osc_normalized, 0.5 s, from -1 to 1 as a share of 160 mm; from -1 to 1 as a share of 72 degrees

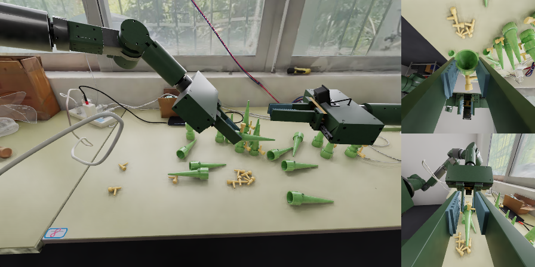R 487 -154 192, 7 100 -1, 100 -7 1, 21. L 495 -73 131, -10 -70 -71, 99 -10 -4, 27. Base. Head 0 34. Camera 131 -2 377, 83 1 -56, 1 -100 -1

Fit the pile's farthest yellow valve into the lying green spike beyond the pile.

[0.007, -0.173, 0.126, 0.002, -0.008, -0.009, 0.49, -0.007, 0.002, -0.016, 0.001, 0.003, -0.002, 1.00, 0.000, 0.000, -0.004, 0.000, 0.000]
